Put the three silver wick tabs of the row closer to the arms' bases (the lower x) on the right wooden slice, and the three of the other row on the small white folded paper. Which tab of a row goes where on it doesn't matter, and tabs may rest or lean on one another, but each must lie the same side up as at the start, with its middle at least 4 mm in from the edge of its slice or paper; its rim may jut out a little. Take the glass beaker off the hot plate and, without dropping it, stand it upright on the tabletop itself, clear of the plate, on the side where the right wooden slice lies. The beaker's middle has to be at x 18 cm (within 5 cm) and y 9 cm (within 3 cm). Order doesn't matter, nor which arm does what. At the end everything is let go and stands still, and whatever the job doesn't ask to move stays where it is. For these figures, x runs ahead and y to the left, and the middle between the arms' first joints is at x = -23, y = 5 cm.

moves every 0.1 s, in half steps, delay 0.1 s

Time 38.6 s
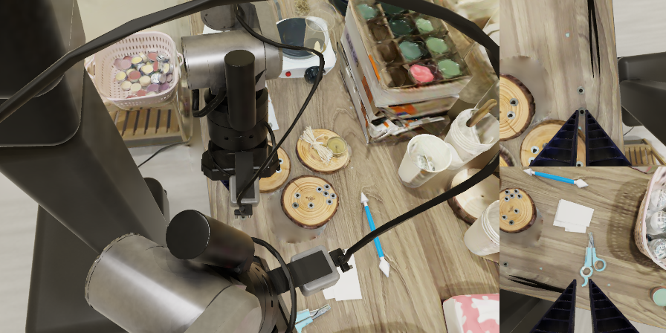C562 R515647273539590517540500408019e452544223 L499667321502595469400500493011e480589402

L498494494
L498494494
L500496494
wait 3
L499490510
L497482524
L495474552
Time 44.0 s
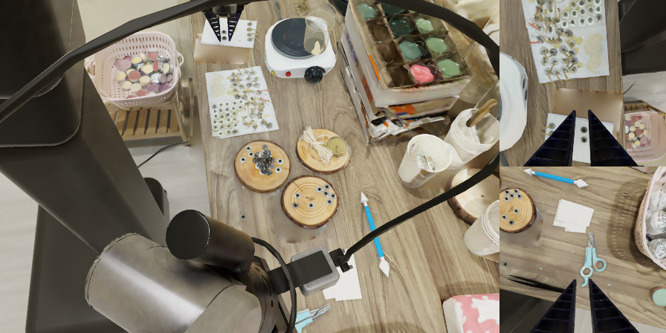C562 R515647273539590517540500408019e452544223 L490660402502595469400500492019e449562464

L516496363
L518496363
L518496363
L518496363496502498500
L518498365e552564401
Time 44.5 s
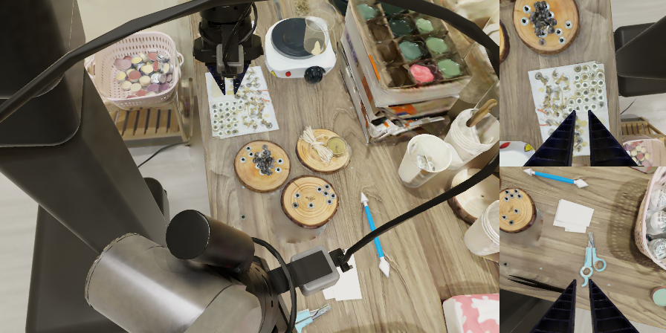C562 R515647273539590517540500408019e452544223 L494659367502594466400500493019e465579446

L518498367e548558391
L520496365
L522496368498500498500
L518500369
L519510379
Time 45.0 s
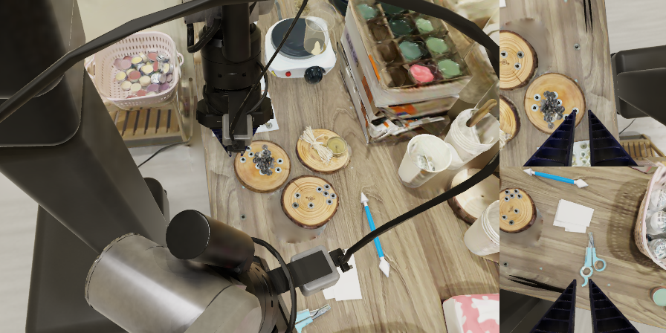C562 R515647273539590517540500408019e452544223 L498659333502593464400500494019e476590419

L518518389
L514536425
L509546451
L505544482
L500532492
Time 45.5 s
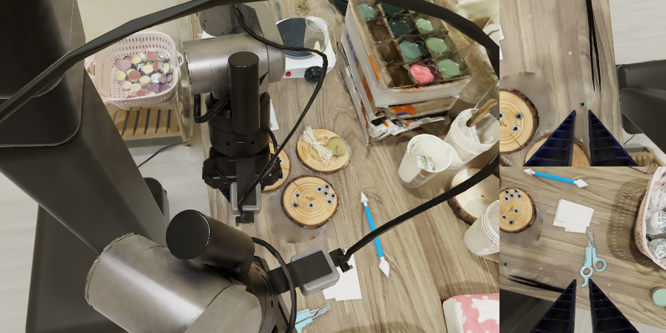C562 R515647273539590517540500408019e452544223 L500667315502593465400500494019e478591399

L502520500e506494502
L500510498e510490503
L504504502
L502506502
hold
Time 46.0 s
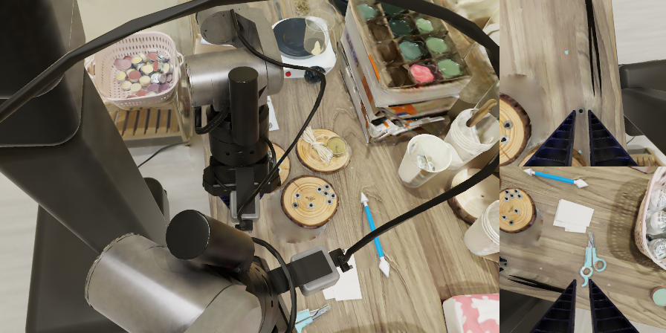C562 R515647273539590517540500408019e452544223 L500671315502593465400500494019e479591398

hold
hold
hold
L502500502500500500489
L502500502500500500489
L502500502500500500494
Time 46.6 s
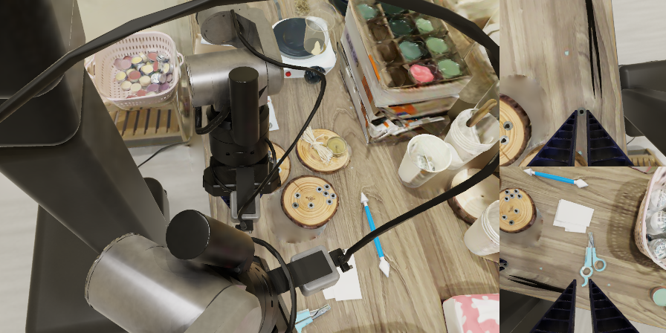C562 R515647273539590517540500408019e452544223 L500671314502593464400500494011e479590398

hold
L502492502e514486505
L502486502e518480507
L502476498
L500470494
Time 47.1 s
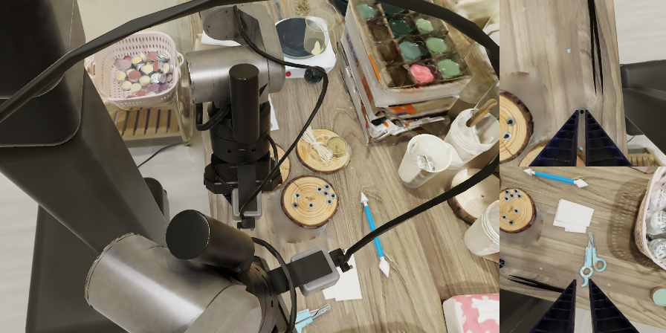C562 R515647273539590517540500408019e452544223 L500669315502594465400500494011e481588399

L500478496
L502488496
L500496498
L500496498
L500496498
L500496496
L500496498
hold
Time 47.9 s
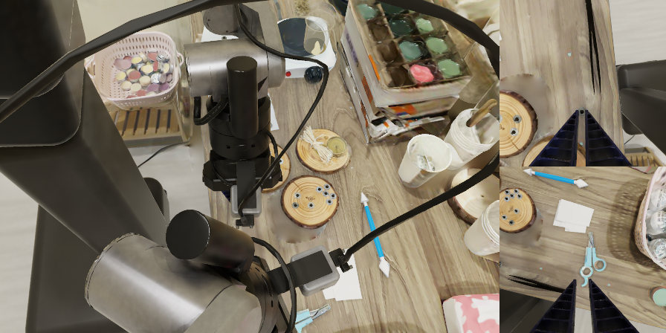C562 R515647273539590517540500408019e452544223 L500666315502593465400500494011e482587400

hold
hold
L499490512
L495482524
L491474549
L486470565
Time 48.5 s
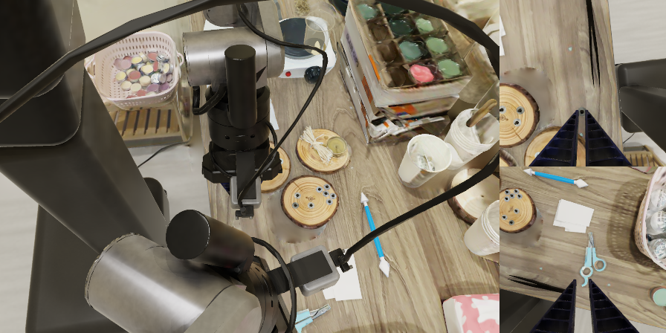C562 R515647273539590517540500408019e452544223 L500663320502593465400500494011e482586406

L483482579
L479492579
L479500583
L479500581
L479500581
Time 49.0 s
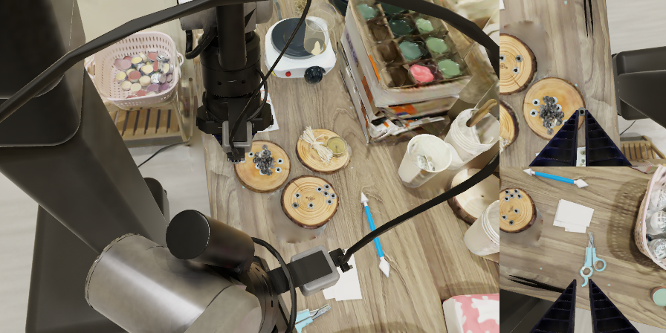C562 R515647273539590517540500408019e452544223 L496661342502594465400500494011e478584426

L479500581
L479500579
L479500581
L479500581
L481500583e444476565
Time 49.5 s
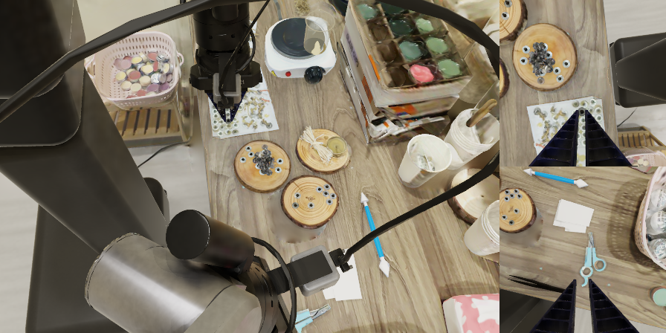C562 R515647273539590517540500408019e452544223 L492660364502594465400500494011e468578445

L481500581e441474561
L481502581
L481502583
L481502583
L481500583
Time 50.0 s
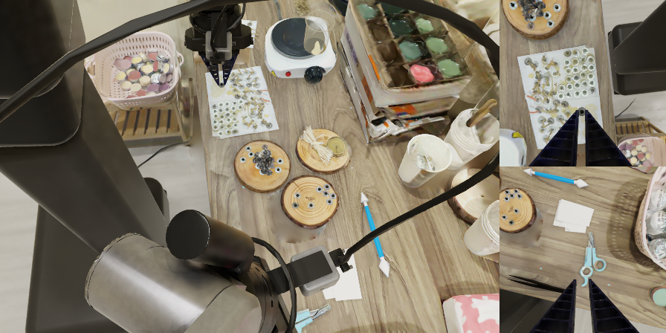C562 R515647273539590517540500408019e452544223 L488660385502593465400500494011e455568459

L481500583
L481502585
L483504585
L483504587
L481506589
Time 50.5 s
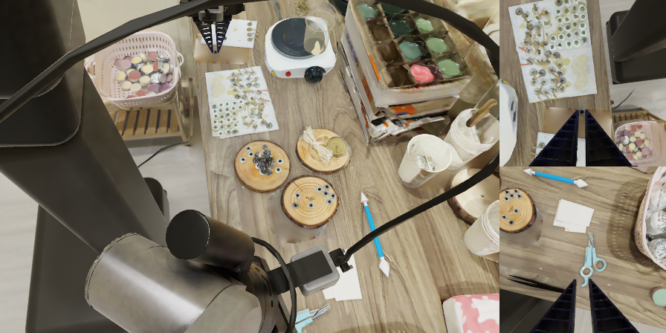C562 R515647273539590517540500408019e452544223 L484660406502593464400500495011e445556467

L481516585
L483526581
L485536557
L490542539
L493536512
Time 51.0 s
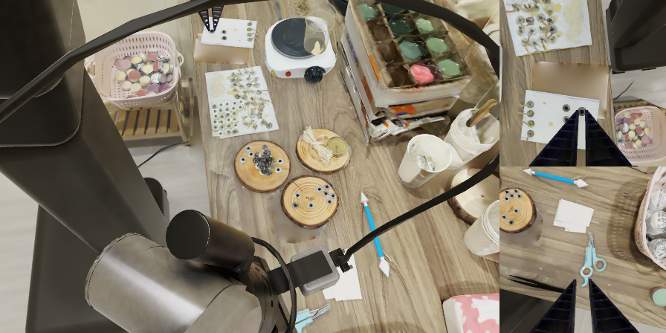C562 R515647273539590517540500408019e452544223 L481666423503593464400500494011e440551469

L494530506
L496516500
L498506500
hold
hold
